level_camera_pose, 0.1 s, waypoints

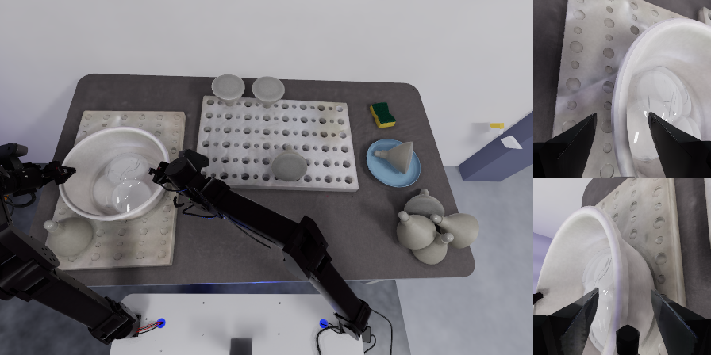R -229 791 390, -61 57 55, 70 71 3, 54. L -515 787 380, 30 76 58, 92 -39 3, 54. Camera 925, 6 90 44, 100 -7 0
R443698348439557555570571503054 L371697345530576558592461503054

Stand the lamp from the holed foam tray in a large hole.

R452689342439556555570572504077 L370686337531575558591460504055
